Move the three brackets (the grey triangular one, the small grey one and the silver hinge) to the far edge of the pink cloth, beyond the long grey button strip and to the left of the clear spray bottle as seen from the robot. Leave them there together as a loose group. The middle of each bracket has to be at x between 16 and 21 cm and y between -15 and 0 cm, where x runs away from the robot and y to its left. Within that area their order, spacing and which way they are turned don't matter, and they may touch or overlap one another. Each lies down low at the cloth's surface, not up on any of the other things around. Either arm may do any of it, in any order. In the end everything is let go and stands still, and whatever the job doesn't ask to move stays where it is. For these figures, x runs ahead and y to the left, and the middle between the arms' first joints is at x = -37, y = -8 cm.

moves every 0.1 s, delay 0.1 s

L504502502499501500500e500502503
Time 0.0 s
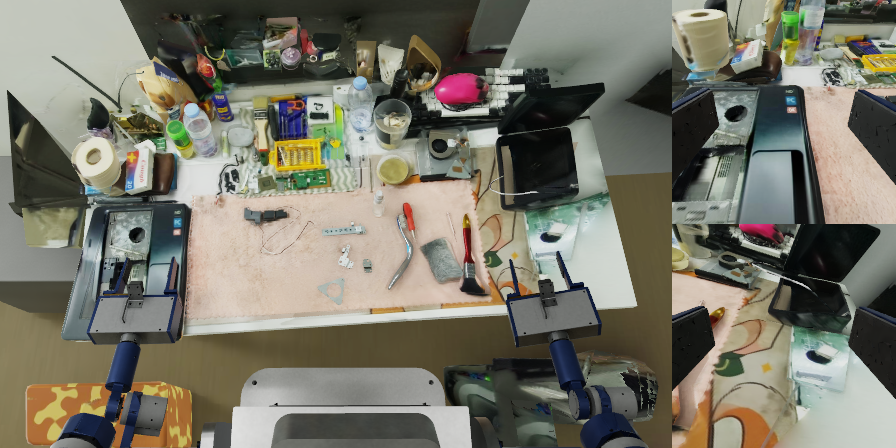C570 R599783332501537593596474510086e612765190 L401783335501538592600499499086e399767193

L517506509498503499500e501508513
L534511517496507498500e500515525
L551514523494512498500e500520538
L568513525493518499500e500522549
L582509523492523502500e500521559
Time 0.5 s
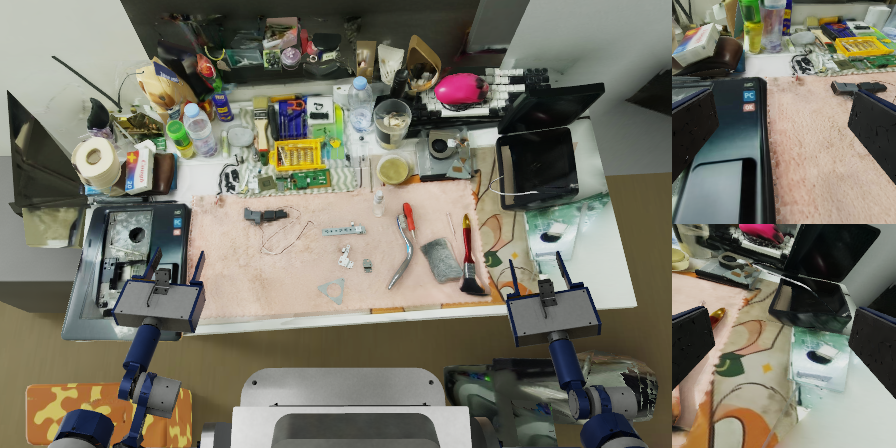C570 R599783332501537593596474510086e612765190 L419789342515546587599497484086e399773206

L592504517493528505500e501518567
L594500507494533509500e501512571
L588498495496536514500e500505574
L576496485498537518500e500498573
L559498479499536521500e501491571
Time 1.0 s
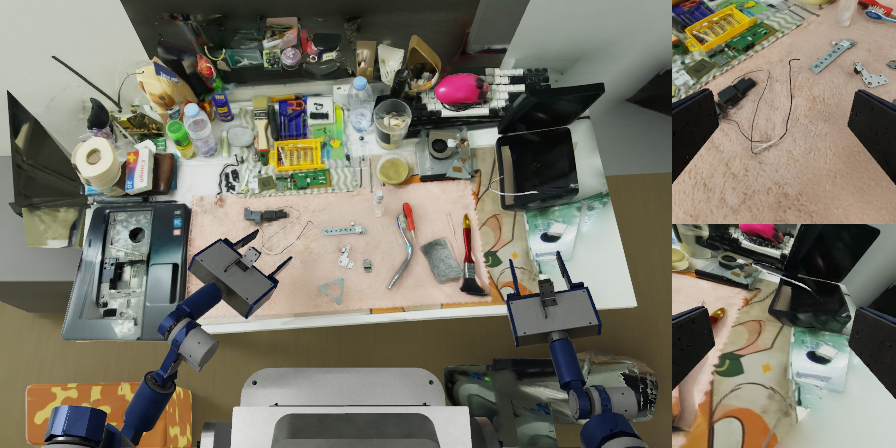C570 R599783332501537593596474510086e612765190 L463793345548561563576507436086e399781238

L541499477501534522500e502486564
L524500478502530521500e502483555
L510501483502524519500e501483545
L502501489502518515500e502486533
L501500494501510509500e502491519
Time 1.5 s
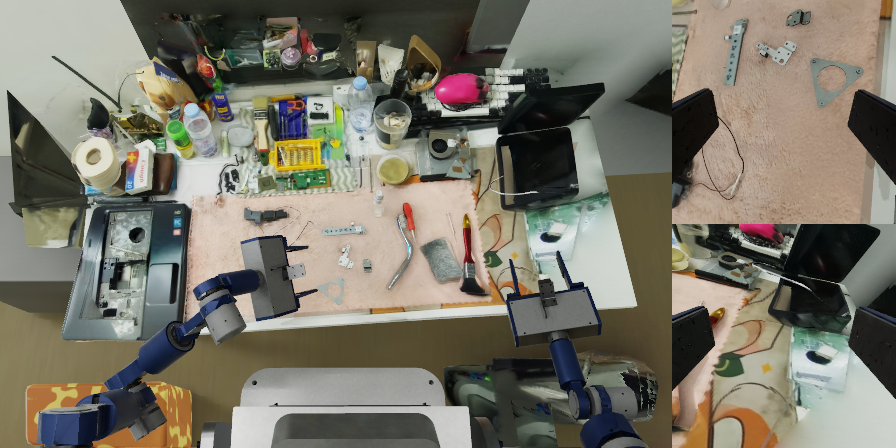C570 R599783332501537593596474510086e612765190 L481795332547583531515527405086e399773271

L501499498501503503500e502496507
L502498500
L502498500
L502499500
L502499500
L502499500
hold
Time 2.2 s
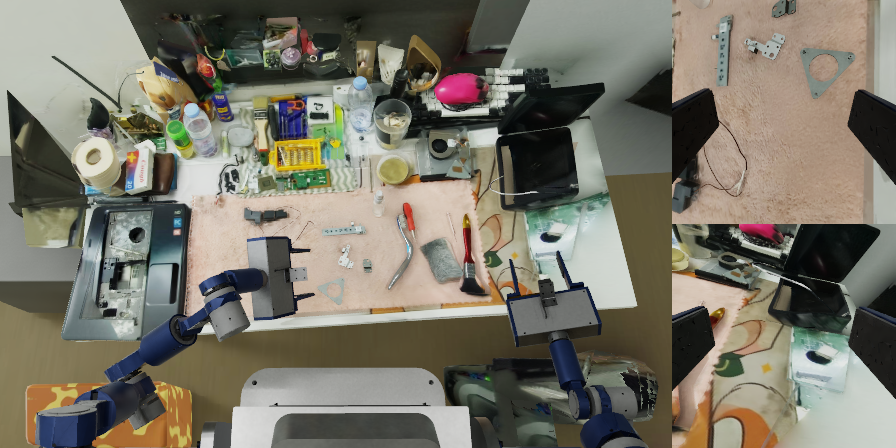C570 R599783332501537593596474510086e612765190 L481795330544585529508528404086e400771275

L502501501500501501500e503500501
L503506504500502504500e509499504
L506512507500505507500e517498506
L509516508500508509500e525497508
L511518508499509512500e531494510
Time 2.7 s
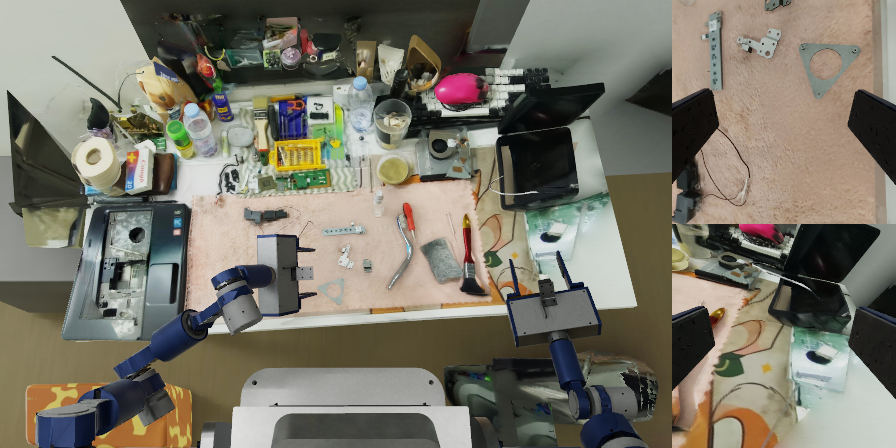C570 R599783332501537593596474510086e612765190 L483799332539588526499529404086e406771277

L513518506498512514500e537491512
L515516503497514514500e540489511
L516514499496515514500e541486510
L516510495495517514500e540483510
L515506492494517513500e539481509
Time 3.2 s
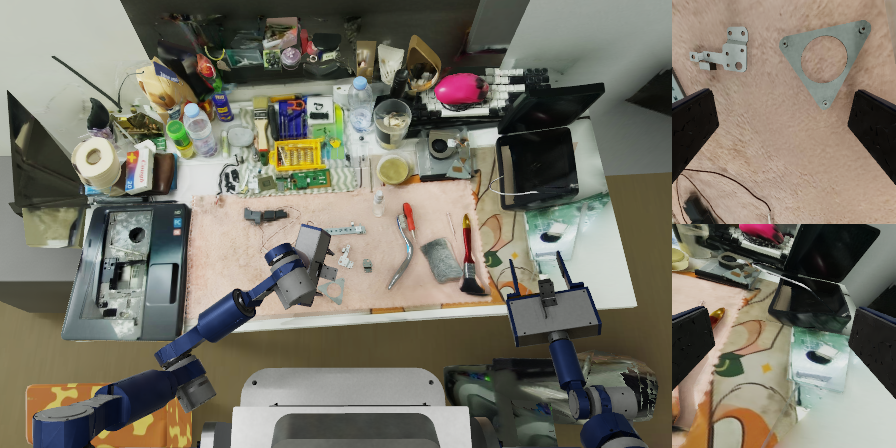C570 R599783332501537593596474510086e612765190 L490809333519597514467519408086e425765282

L514502490494517511500e536481506
L513499489495516510500e531482504
L510498489495513508500e526483503
L507497491496510506500e519487502
L504498494498506504500e511492501
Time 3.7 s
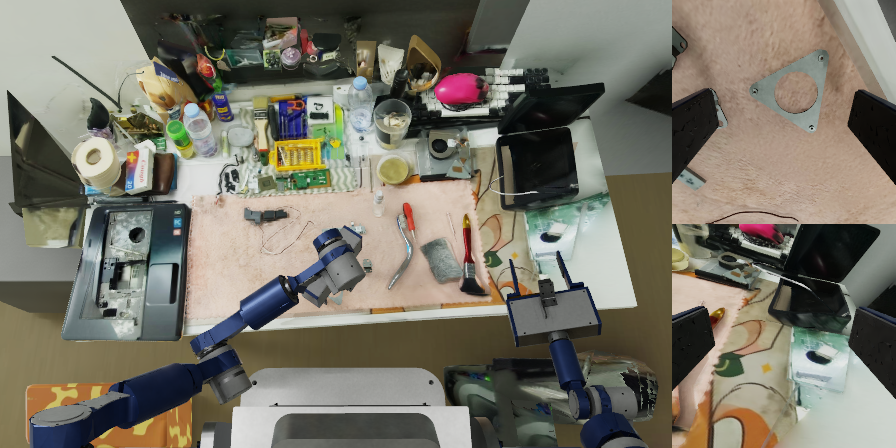C570 R599783332501537593596474510086e612765190 L496810327502600501439501421086e442756284

L502499498e504497500
hold
hold
hold
hold
L500503501500500499483
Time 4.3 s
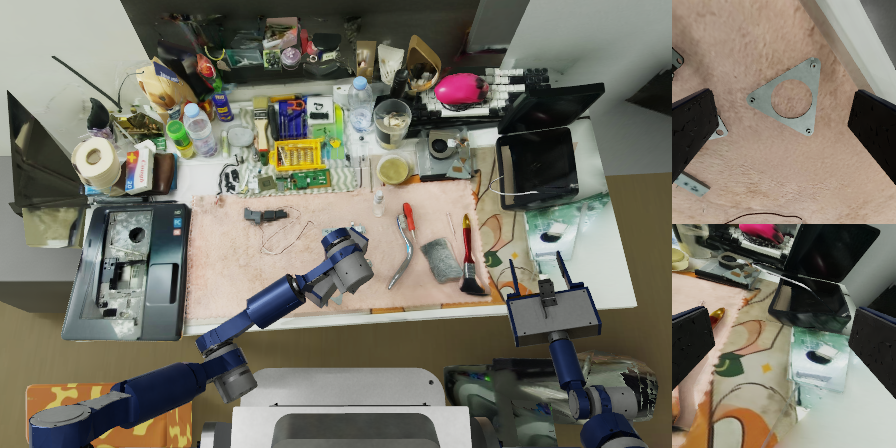C570 R599783332501537593596474510086e612765190 L497810326499600499437499423086e444754285

L500505501500500499483
L500505500500499500494
L501505500
L500505501
L500505501
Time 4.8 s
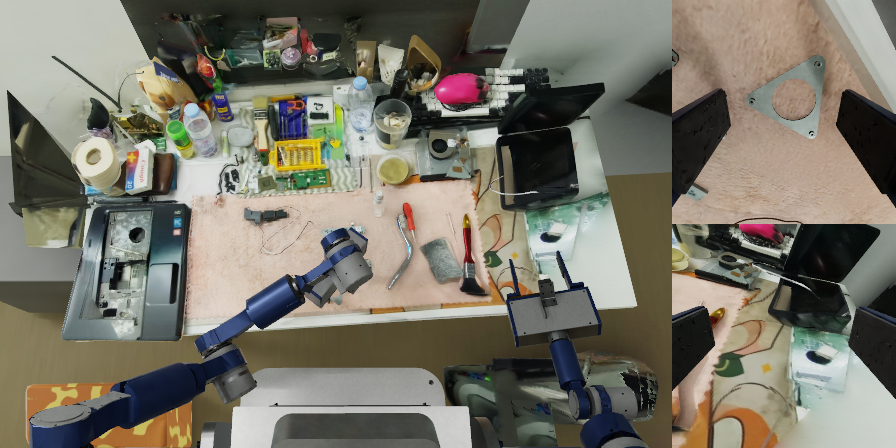C570 R599783332501537593596474510086e612765190 L496812327500600500437499422070e444755285

L500505500
L500504500
L500504500
L500504500
L500504500
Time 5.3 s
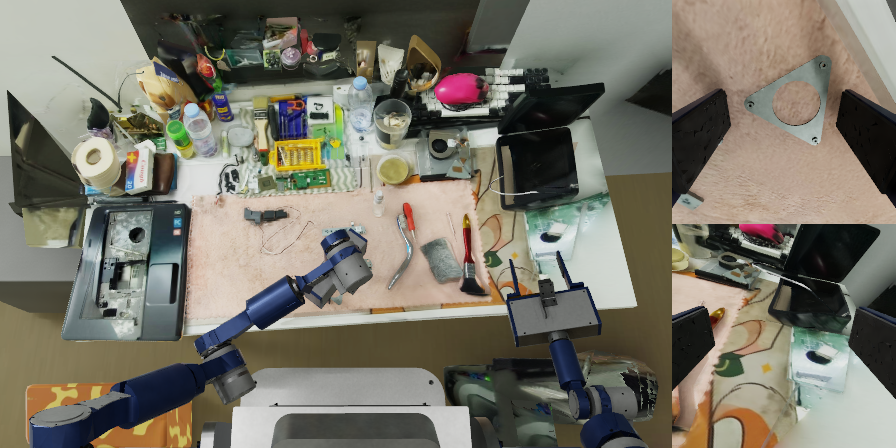C570 R599783332501537593596474510086e612765190 L496814327500600500437500422070e443755284

L500503500
L500504500e503502495
L500505500e504502495
L501503499
hold
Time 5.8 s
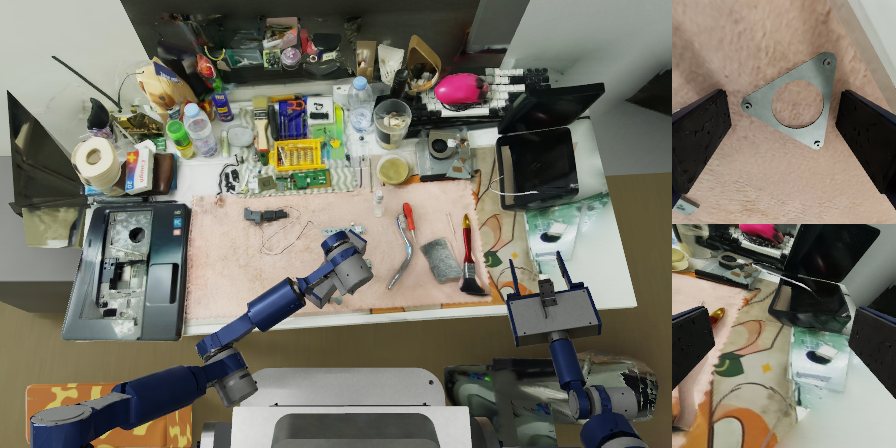C570 R599783332501537593596474510086e612765190 L496816328499600500437500422069e444756283

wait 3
L500501500
L500502500
L501502500500500500495
L501501500500500500495
L500501499500500500492
L500500500500500499492
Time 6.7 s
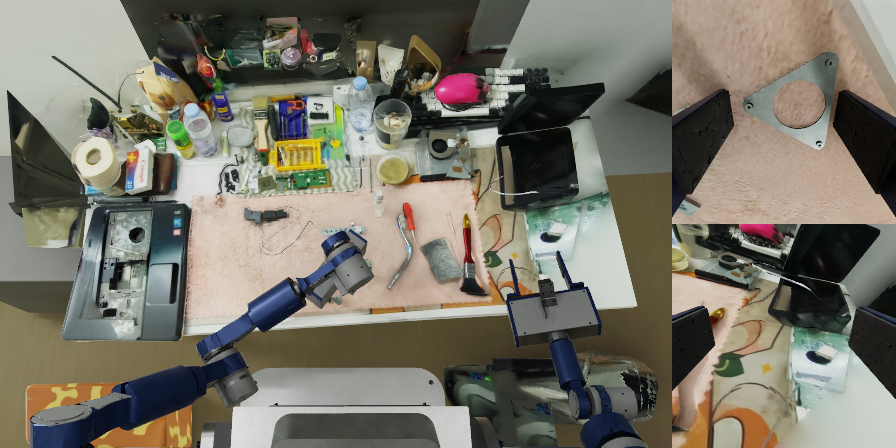C570 R599783332501537593596474510086e612765190 L496816328499600500437500422066e444756283

L500501500500500499492
L500501500500500500492
L501501500500500500492
L501501499500500500492
L501500500500501500492
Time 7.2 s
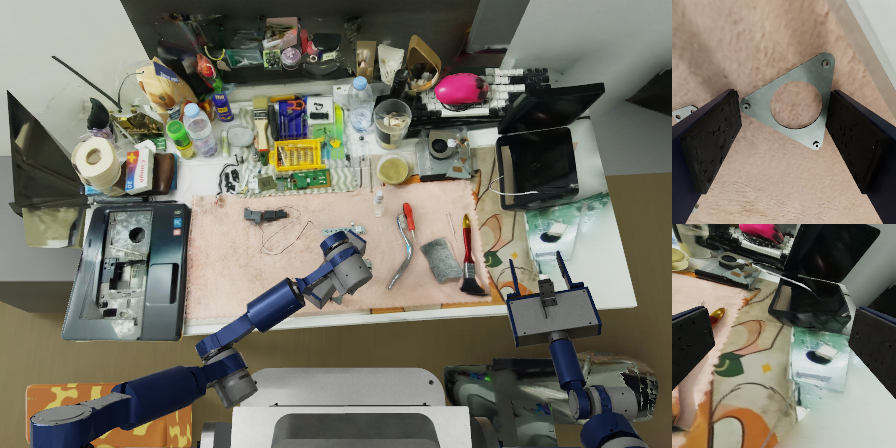C570 R599783332501537593596474510086e612765190 L496816327500600500437500422055e444756283

L500500500500501500495
L500500500500500500506
L500497500
L501492500
L501489500
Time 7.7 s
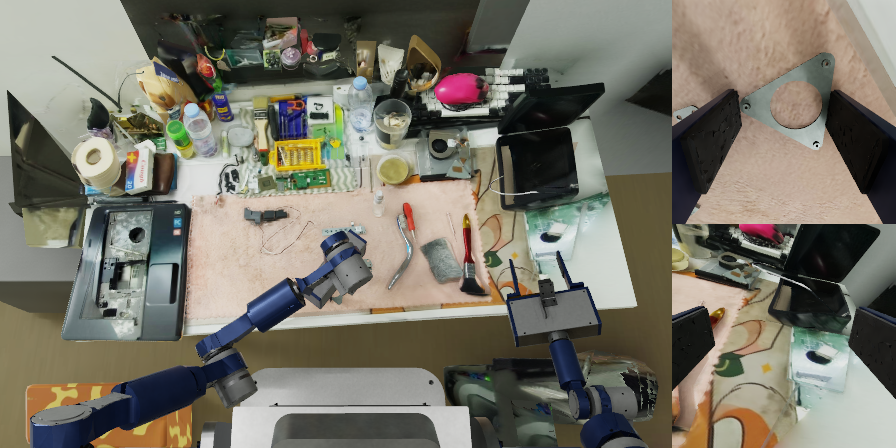C570 R599783332501537593596474510086e612765190 L496816327499600500437500423055e444756283

L501487500
L500486500
L500486500
L500486500
L500486500
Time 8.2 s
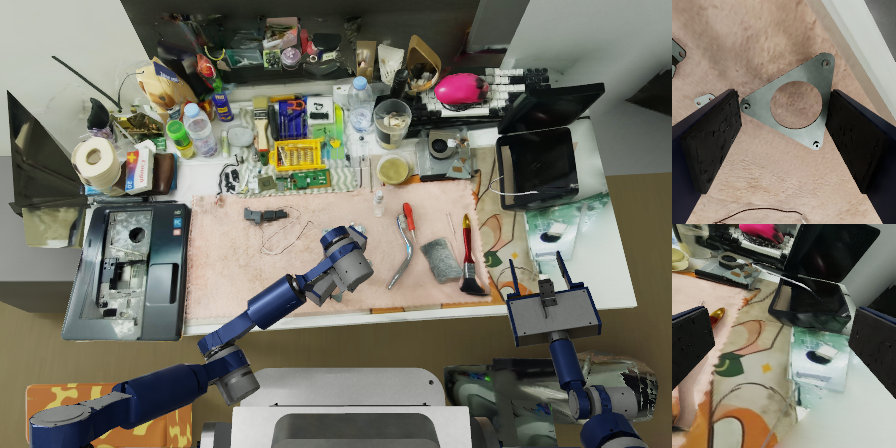C570 R599783332501537593596474510086e612765190 L496808327499600500437499423055e445754284

L501490500
L501496500
hold
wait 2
L500500501500499500500e500500500
L499501504500495500500e499499502
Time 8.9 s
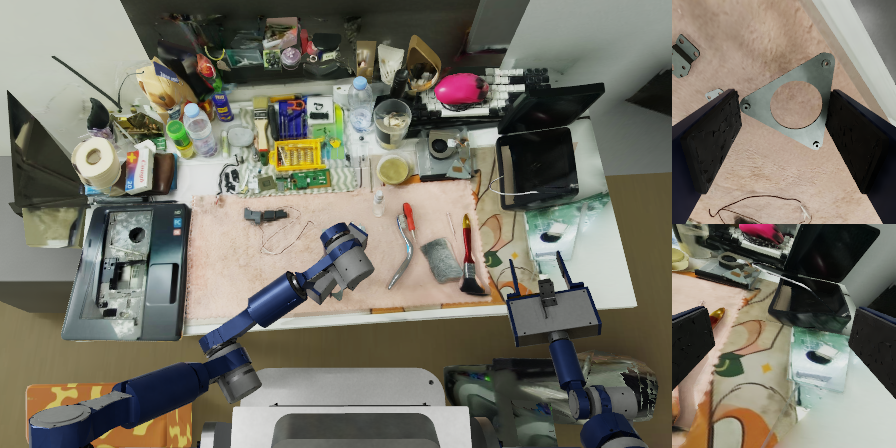C570 R599783332501537593596474510086e612765190 L496805327499600500437499422055e446753285

L499502509501491499500e498498504
L499502514501487499500e498496505
L497503518501483499500e498494507
L497504522502479499500e497494508
L496504525502476499500e497493509
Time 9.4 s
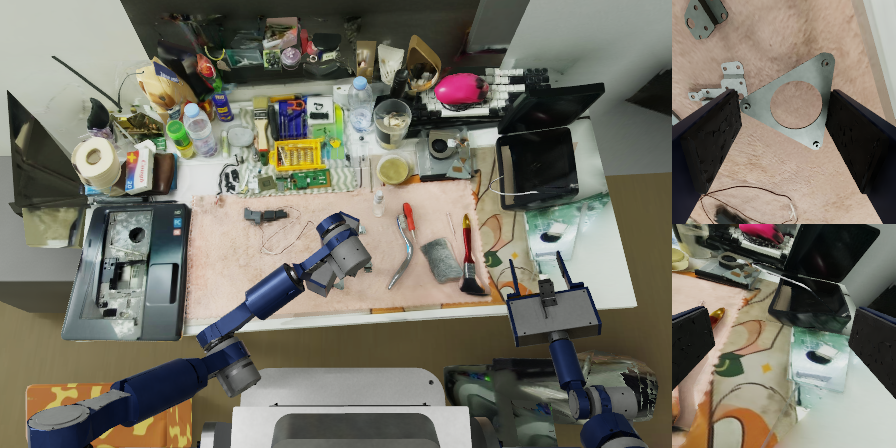C570 R599783332501537593596474510086e612765190 L496806334501600501458502409055e445751287

L495503527502475498500e496492510
L494503529502473497500e496492510
L493503530502472497500e496491510
L493502531502471496500e495490511
L493501531502470496500e495490511
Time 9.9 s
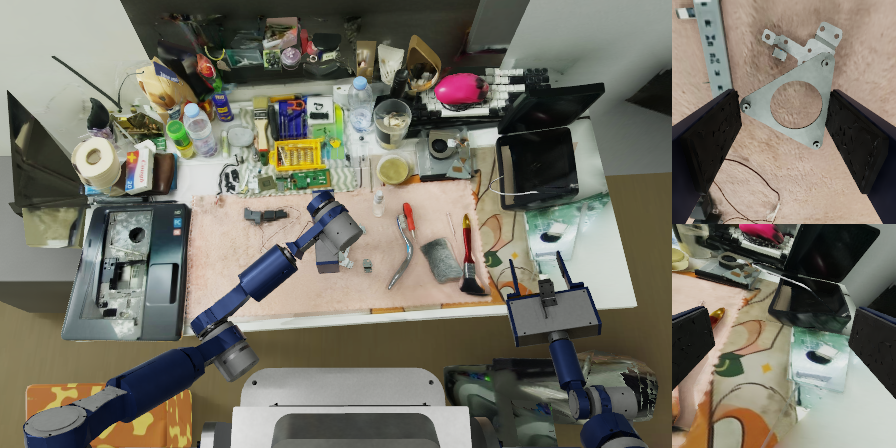C570 R599783332501537593596474510086e612765190 L493808349504600506510505401055e443746293

L492501530502471496500e496490510
L491500529502472495500e496491509
L491500528502472495500e496490509
L492499526502474495500e496490509
L492498524501477495500e497490508
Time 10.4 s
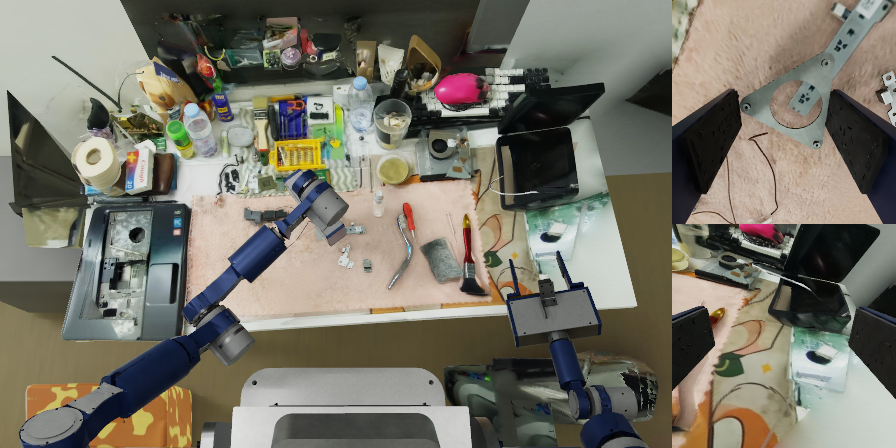C570 R599783332501537593596474510086e612765190 L489809365508599512562505422055e441741298

L493499520501480496500e498490507
L494498517501482496500e497492506
L495498514500486496500e498493505
L496499511500490497500e499495503
L498499506501494499500e499498502
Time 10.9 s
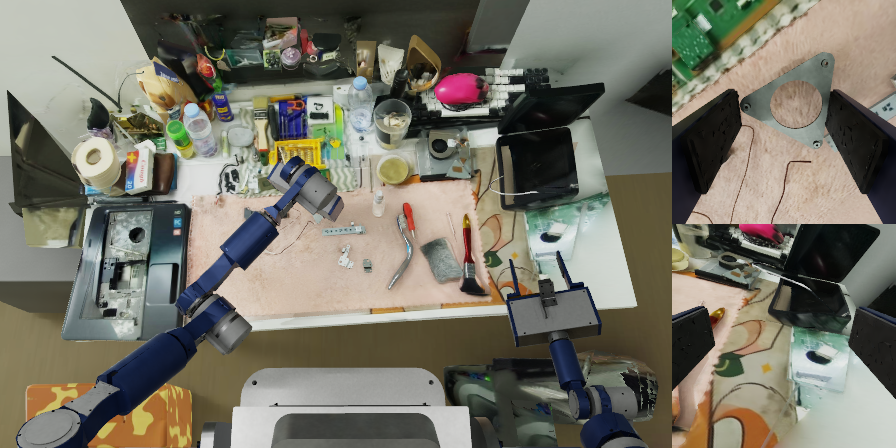C570 R599783332501537593596474510086e612765190 L486808375510598516585500447055e440737301

L499499502e499500500
hold
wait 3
L500502500
L500505500
L501505500
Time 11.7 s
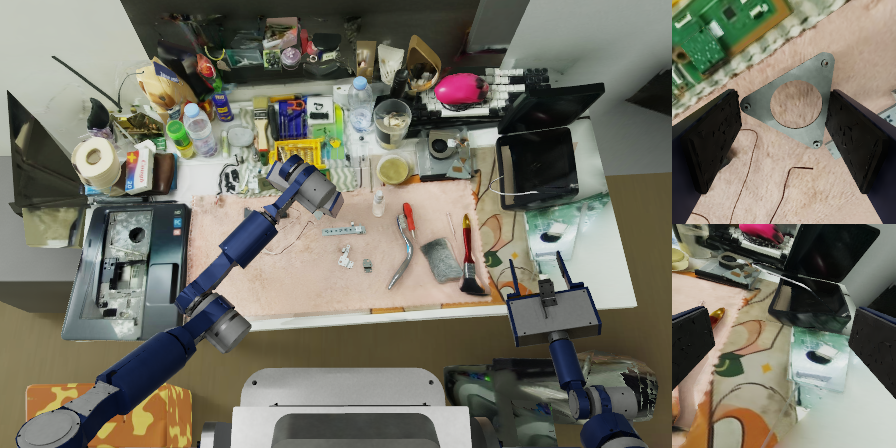C570 R599783332501537593596474510086e612765190 L486808376510598517587500450055e439737301

L501505500
L500504500
L500504500
L500505500
L500505500
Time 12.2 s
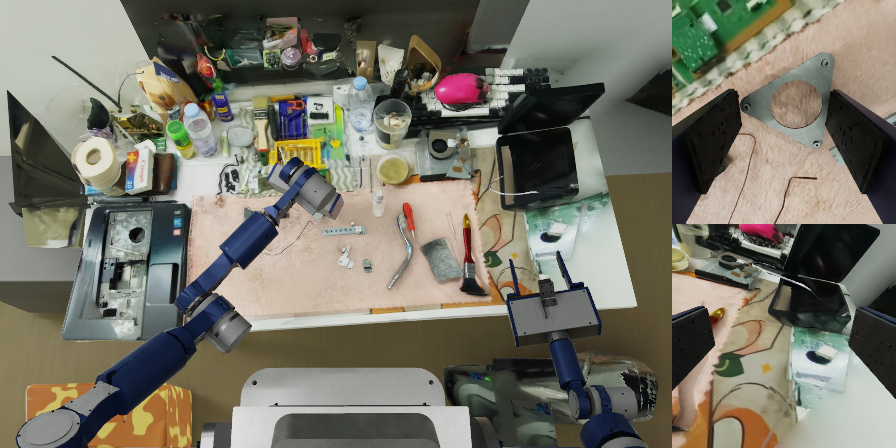C570 R599783332501537593596474510086e612765190 L485811376510598517587500450055e439737301

L500503500
L500502500
L500504500
L500505500
L500504500
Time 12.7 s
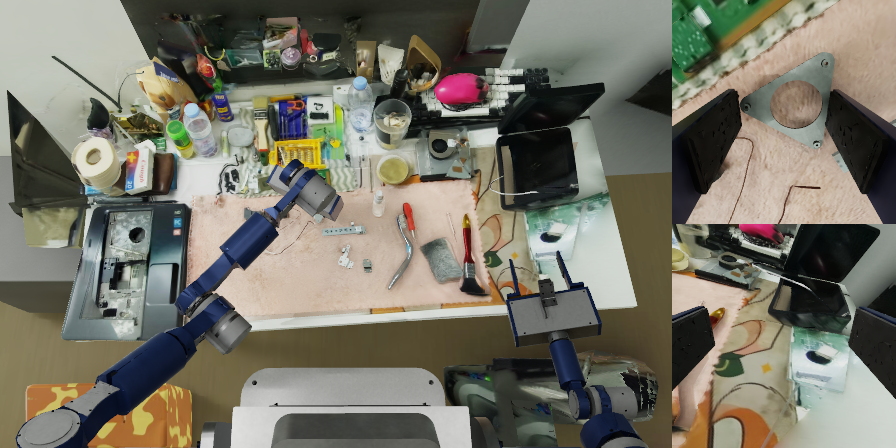C570 R599783332501537593596474510086e612765190 L485813376510598517587500450055e440737301

hold
hold
hold
hold
L500500500500500500514
L500500500500500500509
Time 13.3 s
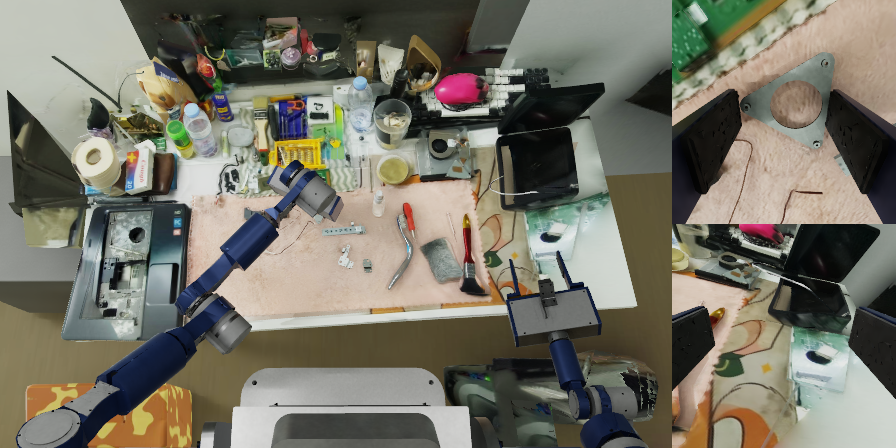C570 R599783332501537593596474510086e612765190 L485814376510598517587500450060e440737301

hold
hold
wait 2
L500495500
L500490500
L500488500499500500477
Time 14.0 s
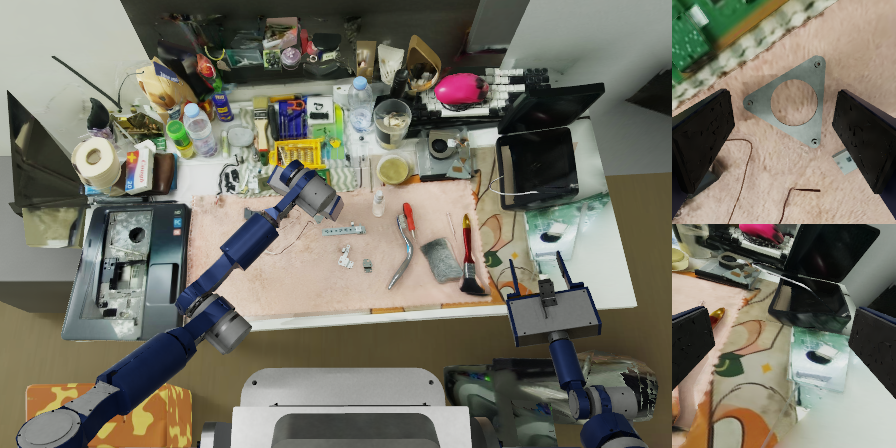C570 R599783332501537593596474510086e612765190 L486812376510598517587499450065e440737301

L500487500500500500477
L500485500500500500492
L499487500
L500493500
L500498500
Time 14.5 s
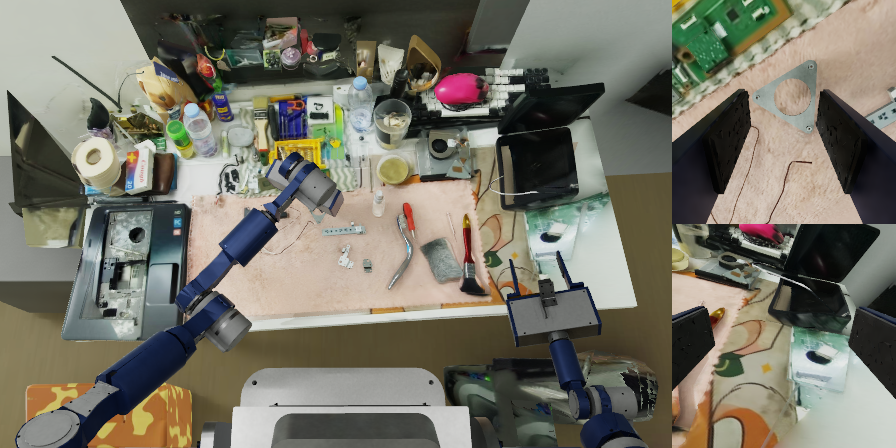C570 R599783332501537593596474510086e612765190 L485806376510598517587500450043e440736302

hold
hold
L502501498e500502499
L506503493500497500500e503504497
L512505487499494501500e506505494
L517507480498492501500e510504493
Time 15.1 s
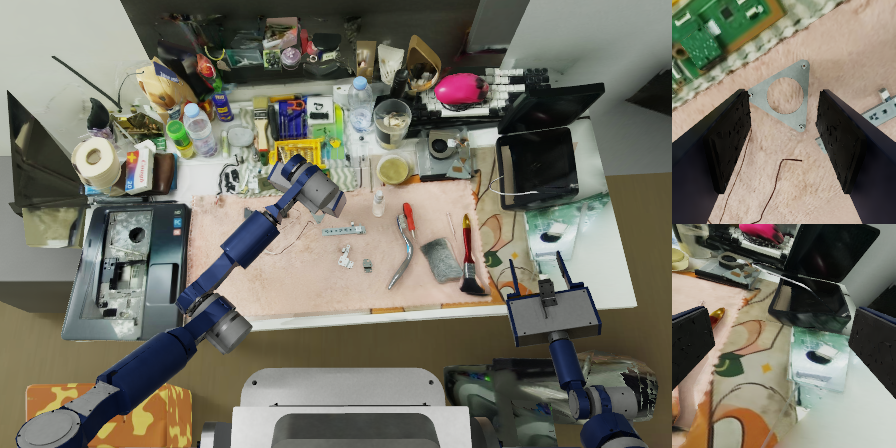C570 R599783332501537593596474510086e612765190 L487806374510598517589499454042e441737301

L521507476498490501500e511506491
L524509472498489501500e513506489
L526507470499489501500e514506488
L527506468499488501500e515506487
L528504468500487501500e515505487
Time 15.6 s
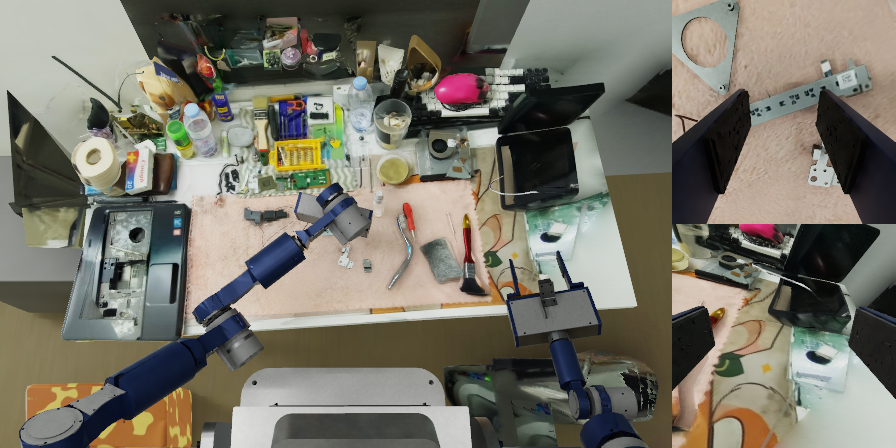C570 R599783332501537593596474510086e612765190 L500810360504599515596500474042e447739295

L527502469501487500500e514505487
L524500472501489499500e512505487
L521499475501490499500e512502489
L518498479501491499500e510501491
L513499485501494500500e508500493
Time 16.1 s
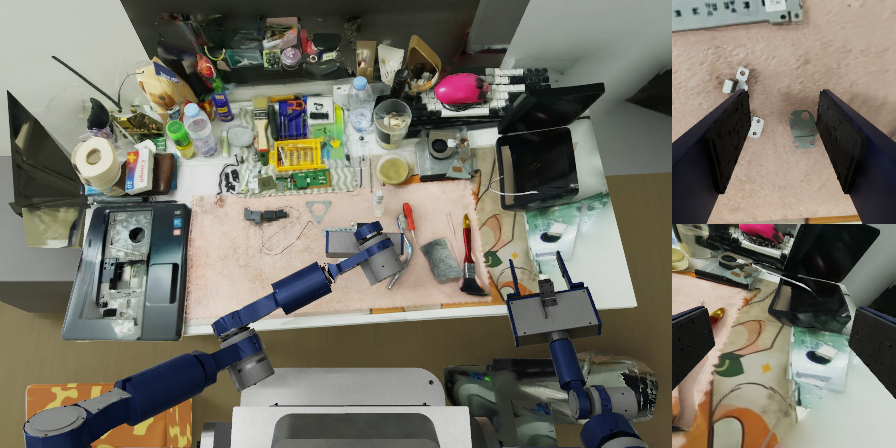C570 R599783332501537593596474510086e612765190 L512810345501599517600500497042e454742289

L507499492500497500500e505499496
L503499497e501500499
hold
hold
hold
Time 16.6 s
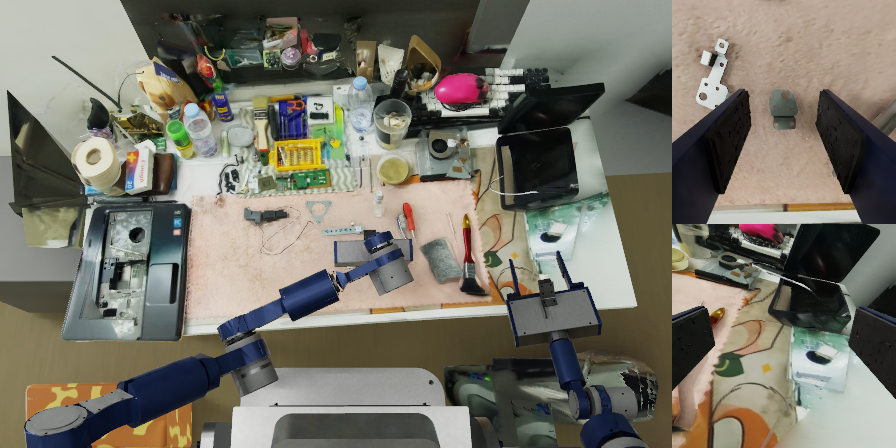C570 R599783332501537593596474510086e612765190 L515810342500598518600499501042e456741287

hold
L500503499500499500492
L499505499501499500492
L500504499
L500505499
L500505499500499500500
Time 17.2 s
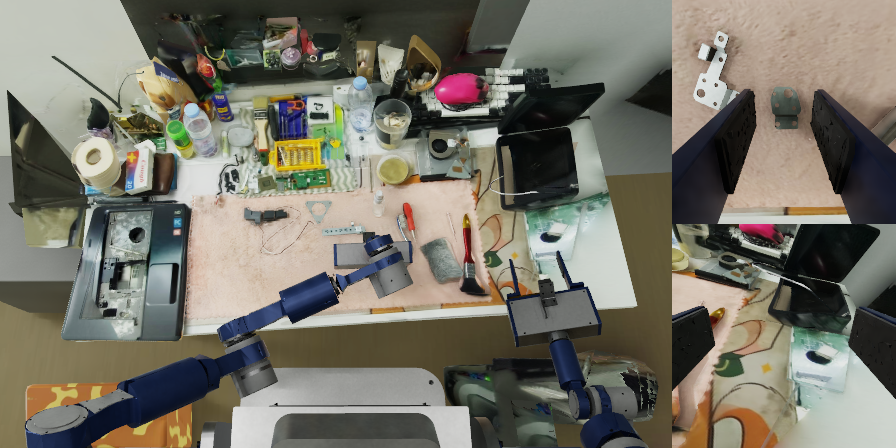C570 R599783332501537593596474510086e612765190 L515811341500598518600500502035e456742287

L500504499e506502492
L500502500e506502492
L500503499
L500505500
L500505500
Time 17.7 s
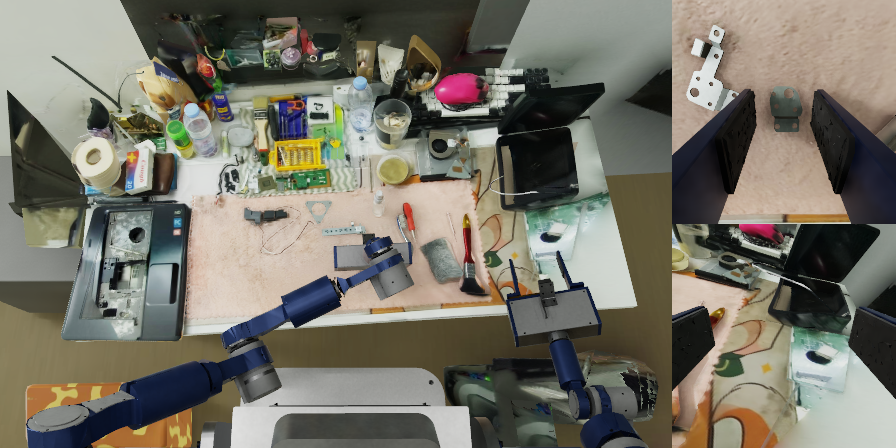C570 R599783332501537593596474510086e612765190 L515813341500598518600500503035e457743285

L500503500
L500503500
L500504500
L500503500
hold
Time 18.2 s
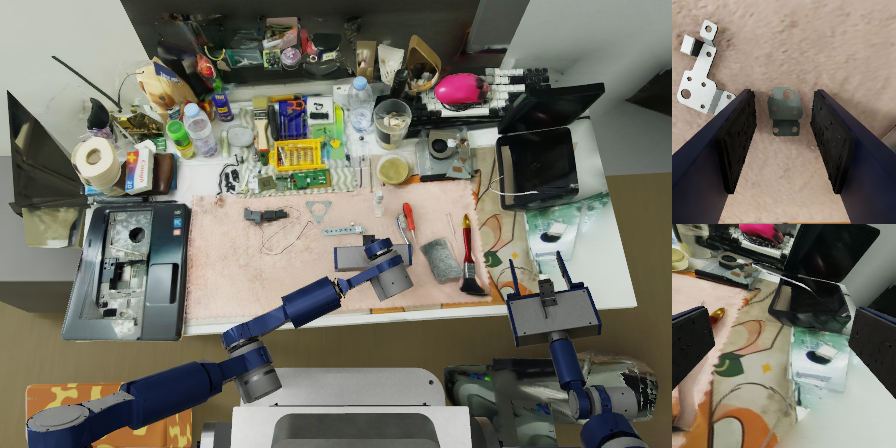C570 R599783332501537593596474510086e612765190 L515815341500598518600500503035e457743284

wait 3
L500502500
L500504500
L501503500500500500495
L500502501500499500495
L500500501500499500492
L499500500500499500492
L499500499500500500492
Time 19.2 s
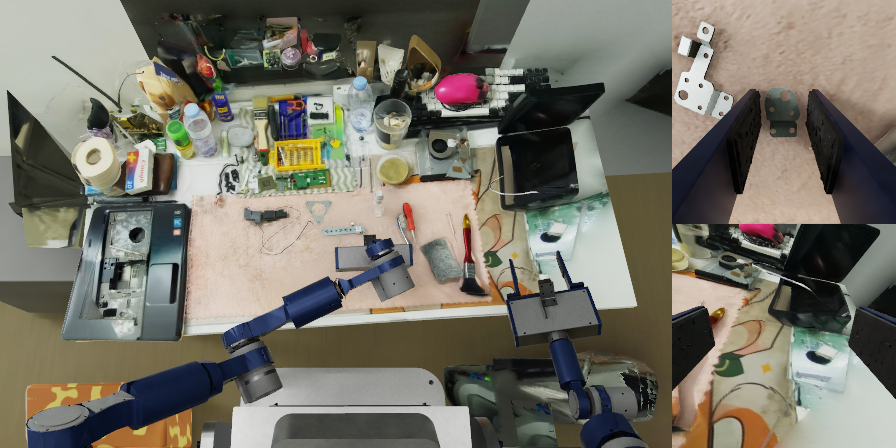C570 R599783332501537593596474510086e612765190 L515815341500598519600500503027e457743284

L499501500500500500492
L500500500500500500492
L500501499500500500492
L500501499500500500495
L499501500500500500495
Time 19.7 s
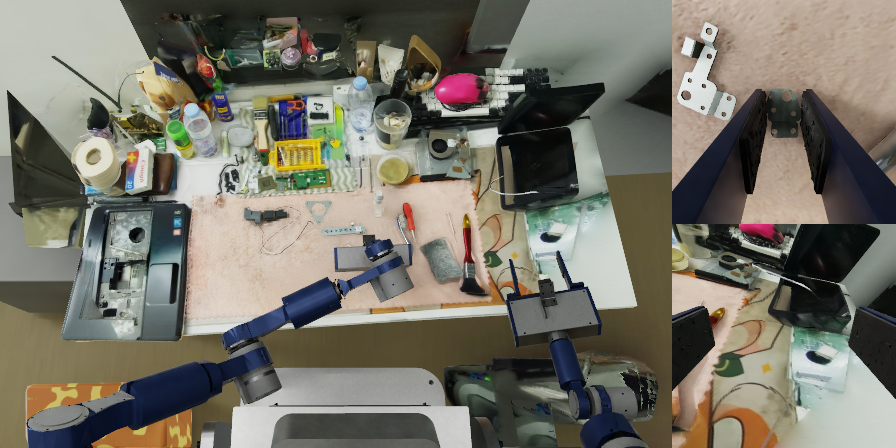C570 R599783332501537593596474510086e612765190 L515815341500598519600500503021e457744284

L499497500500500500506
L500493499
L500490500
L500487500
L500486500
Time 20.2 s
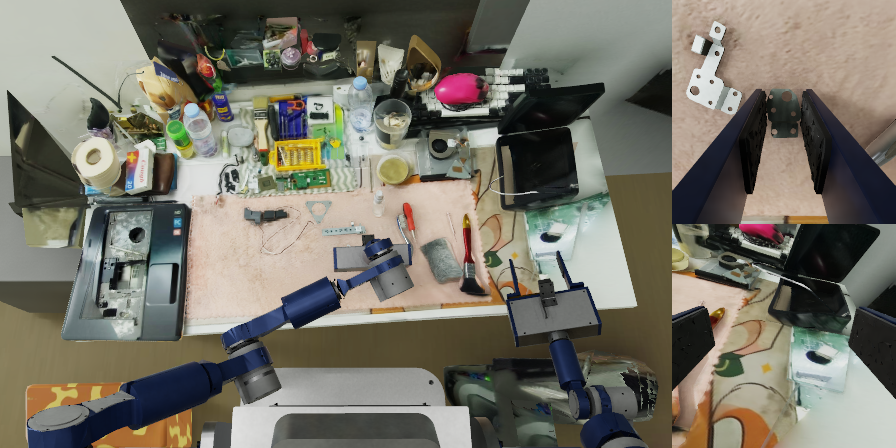C570 R599783332501537593596474510086e612765190 L514813341499598519600500503021e457744284

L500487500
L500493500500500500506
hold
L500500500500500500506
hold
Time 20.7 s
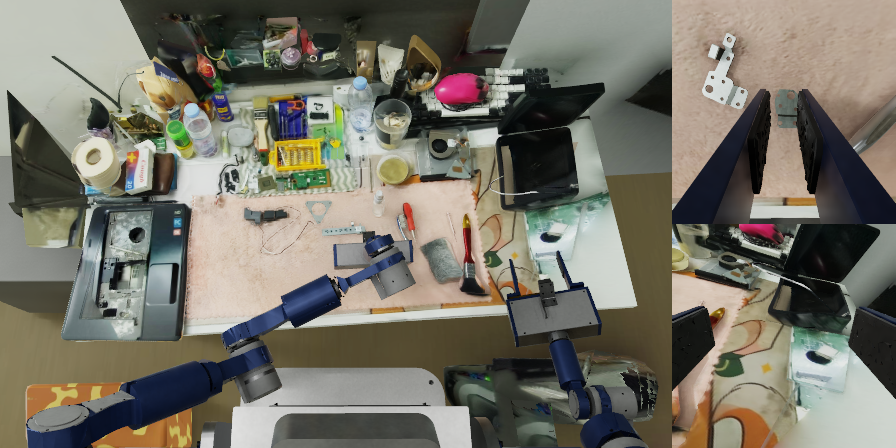C570 R599783332501537593596474510086e612765190 L515808341500598519600500503016e457743285

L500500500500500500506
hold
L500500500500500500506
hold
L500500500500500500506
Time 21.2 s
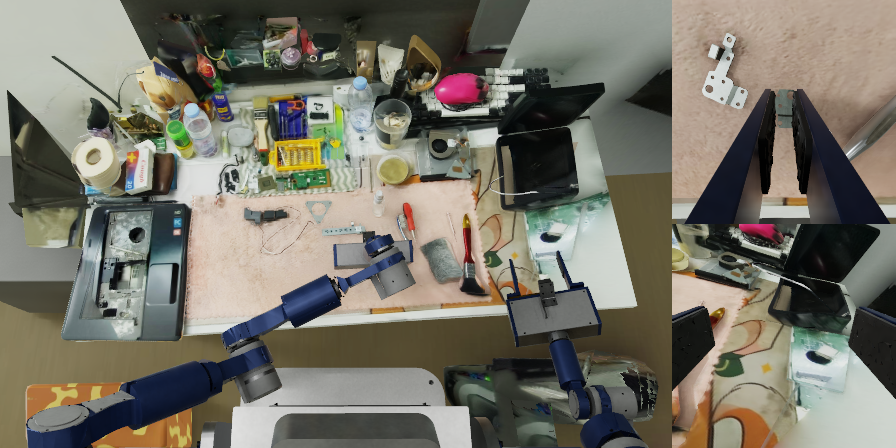C570 R599783332501537593596474510086e612765190 L515808341500598519600500503010e457743285

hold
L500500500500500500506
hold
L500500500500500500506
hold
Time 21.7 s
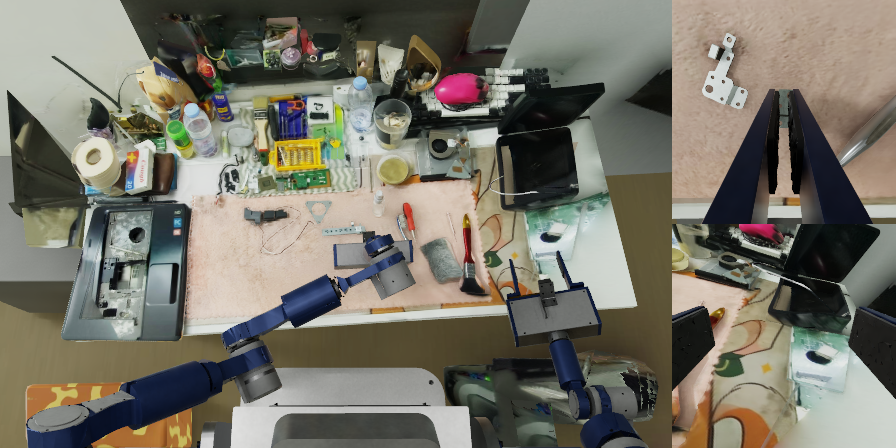C570 R599783332501537593596474510086e612765190 L515808341500598519600500503004e457743285

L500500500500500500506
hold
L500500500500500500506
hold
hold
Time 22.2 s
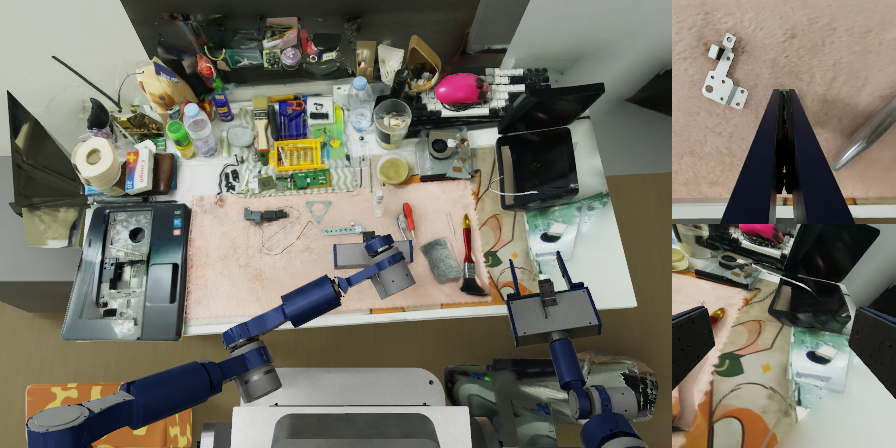C570 R599783332501537593596474510086e612765190 L515808341500598519600500503000e457743285

hold
L500500500500500500540
L500500500500500500540
L500500500500500500522
L500500500500500500505
hold
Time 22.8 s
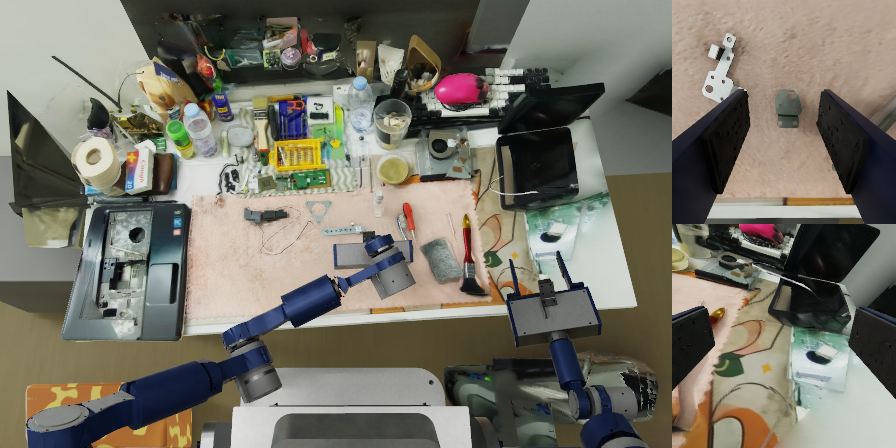C570 R599783332501537593596474510086e612765190 L515808341500598519600500503044e457743285

hold
hold
L501503500498499500489
L501506500496497500489
L502505501497497499500
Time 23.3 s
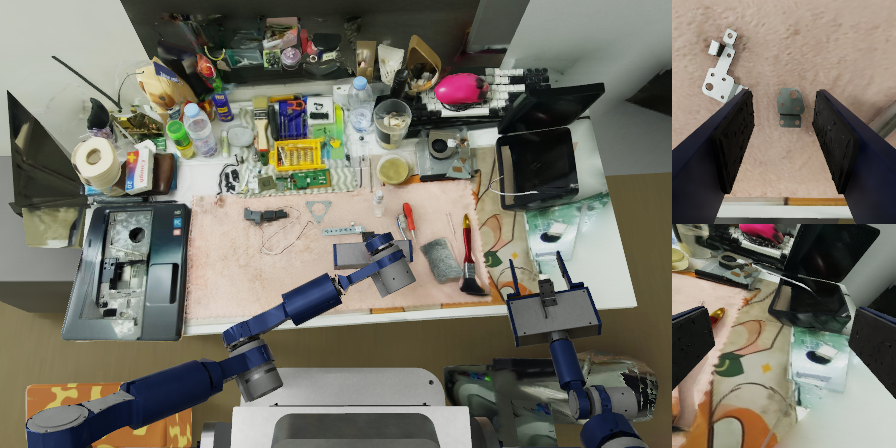C570 R599783332501537593596474510086e612765190 L514809340499599517600500504038e458742285

L502504501
L501505500498499500500
L501505500
L501503500499499500500
L501504500
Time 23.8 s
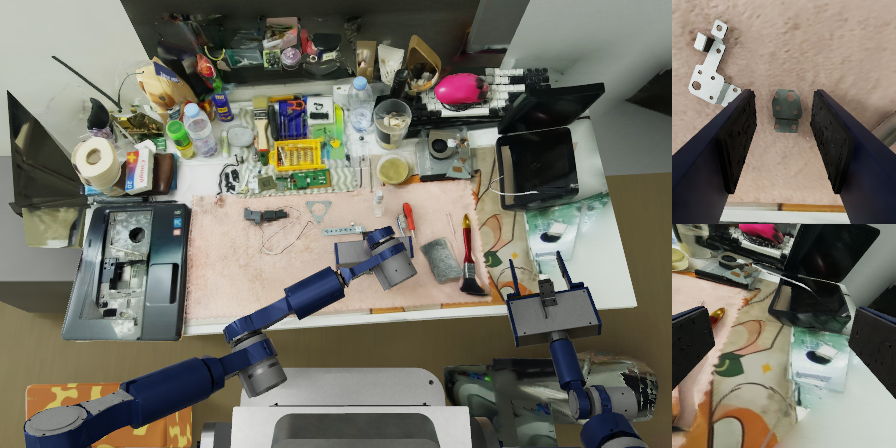C570 R599783332501537593596474510086e612765190 L515812341499599513600500507035e459738286

L501504500499499500500
L500502500
L501502501
L501504500
L500504500
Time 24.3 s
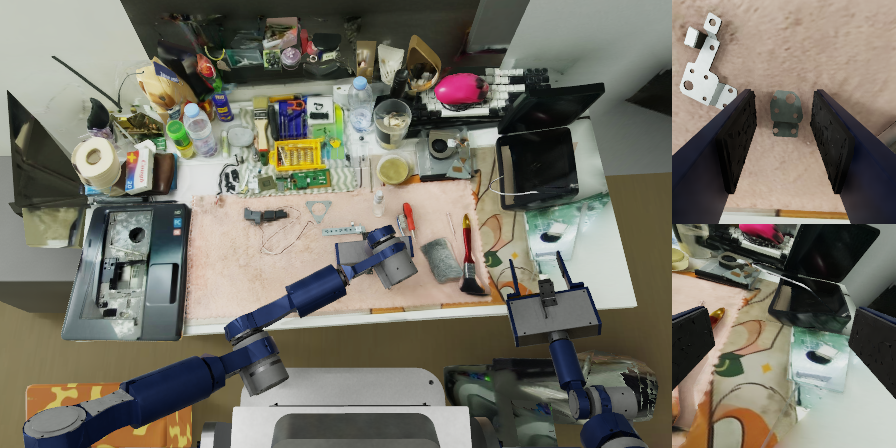C570 R599783332501537593596474510086e612765190 L515814341499599511600500508035e460737287

L500503500
L500503500
L500504500
L500503500
hold
